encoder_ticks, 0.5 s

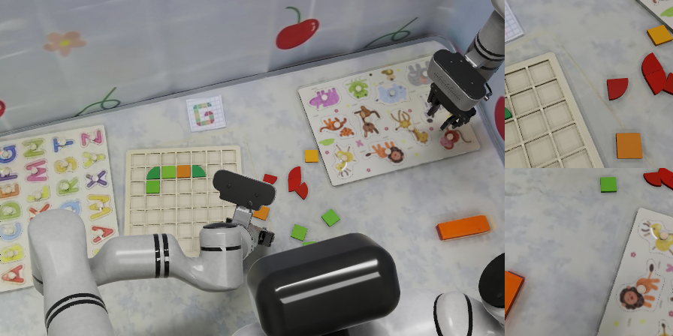R joints 52 68 -119 -34 -90 -92 59, 374 -380 132, -6 16 -98, 94 35 0, 30. L joints -63 -102 155 103 144 69 -251, 292 -3 42, 32 -23 -92, -58 -81 0, 35. Camera -47 97 1212, 36 -11 -93, -28 -96 0
2643,2819,695,1666,1024,1006,2725,30,1333,892,3812,3217,3689,2833,-810,35

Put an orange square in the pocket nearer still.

2643,2819,695,1666,1024,1006,2725,30,1319,875,3807,3167,3678,2812,-790,36
